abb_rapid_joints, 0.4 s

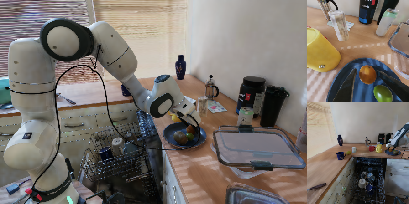R joints -42 10 9 -134 -10 176 48, 545 -337 33, 42 -26 -87, -46 -89 4, 63. Camera -174 -577 517, 76 50 -40, 53 -84 -4
MoveAbsJ [-41.9,10.3,8.6,-134.2,-10.4,176.5,47.8], vmax, fine, tool0;
g_MoveTo 62.8;

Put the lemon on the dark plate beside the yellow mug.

MoveAbsJ [-44.5,7.2,11.8,-134.0,-6.5,173.2,44.4], vmax, fine, tool0;
g_MoveTo 63.4;
